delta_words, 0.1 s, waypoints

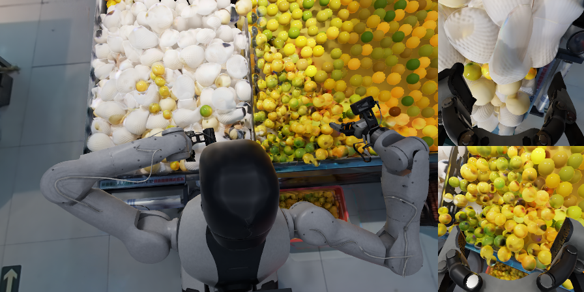R 452 850 375, -36 57 74, 90 -2 44, 121. L -127 998 299, 8 96 26, 23 23 -95, 101. Camera 1172, -1 96 29, 100 1 0

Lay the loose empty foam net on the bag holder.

L down 21 away 4 tipnear 1 close 1
